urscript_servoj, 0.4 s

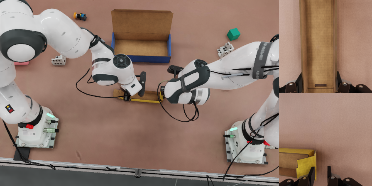R joints 72 9 3 -153 71 176 7, 168 -127 47, 0 27 -96, -1 -96 -27, 26. L joints -47 20 -20 -142 19 163 9, 176 74 21, 0 -7 -100, -100 3 0, 56. Camera -302 3 1166, 39 1 -92, 7 -100 2
servoj([1.2601, 0.1628, 0.0496, -2.6746, 1.2328, 3.0632, 0.1147]) # right
rq_move(181) # right
servoj([-0.8183, 0.3572, -0.3411, -2.4793, 0.3277, 2.8492, 0.1623]) # left
rq_move(94) # left

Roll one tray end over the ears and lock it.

servoj([1.2591, 0.1855, 0.0540, -2.6544, 1.2454, 3.0722, 0.1065]) # right
rq_move(161) # right
servoj([-0.8183, 0.3572, -0.3411, -2.4793, 0.3277, 2.8492, 0.1641]) # left
rq_move(95) # left
